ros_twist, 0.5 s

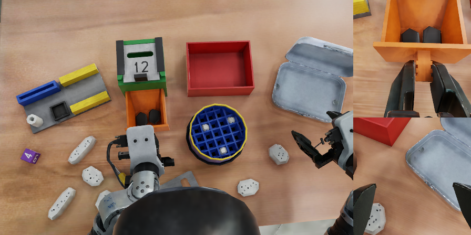R 239 -270 92, 72 34 -60, 42 -91 -2, 82. L 240 73 41, 77 1 -64, 5 -100 4, 15. Camera 113 16 689, 25 -1 -97, -4 -100 0

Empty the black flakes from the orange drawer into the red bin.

right_twist: {linear: {x: 0.000, y: 0.000, z: 0.000}, angular: {x: 0.00, y: 0.00, z: 0.00}}
right_gripper: {position: 0.082}
left_twist: {linear: {x: -0.016, y: 0.001, z: -0.001}, angular: {x: 0.01, y: 0.00, z: 0.00}}
left_gripper: {position: 0.000}
